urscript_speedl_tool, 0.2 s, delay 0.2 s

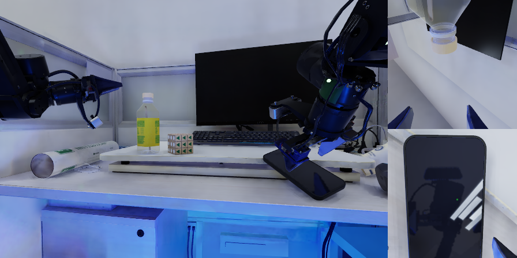R 229 74 419, 1 75 66, 91 -29 31, 87. L -211 -102 565, 85 -20 49, -49 1 87, 46. Camera 145, 0 3 100, 100 1 0

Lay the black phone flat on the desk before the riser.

speedl(in_tool([0.002, -0.002, 0.000, 0.00, 0.00, 0.00]), a=5) # right
rq_move(0) # right
speedl(in_tool([0.000, 0.000, 0.000, 0.00, 0.00, 0.00]), a=5) # left
rq_move(119) # left
